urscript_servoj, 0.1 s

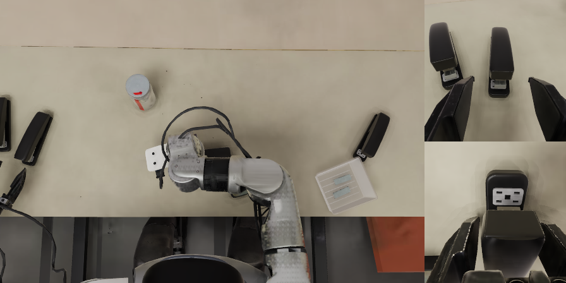R joints -87 -9 84 9 5 75 68, 253 8 14, 2 -15 -99, 98 21 -1, 45. L joints 29 65 19 26 -62 -11 -52, 207 391 67, 87 -23 -43, -25 -97 0, 47. Camera 153 -2 855, 16 -3 -99, 3 -100 3
servoj([-1.5261, -0.1595, 1.4590, 0.1635, 0.0900, 1.3144, 1.1902]) # right
rq_move(116) # right
servoj([0.5021, 1.1340, 0.3394, 0.4607, -1.0864, -0.1859, -0.9015]) # left
rq_move(109) # left

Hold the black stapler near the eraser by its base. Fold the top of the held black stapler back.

servoj([-1.5733, -0.2389, 1.4025, 0.0452, 0.1140, 1.3424, 1.2267]) # right
servoj([0.5382, 1.1363, 0.3292, 0.3571, -1.0646, -0.2052, -0.8988]) # left
rq_move(92) # left
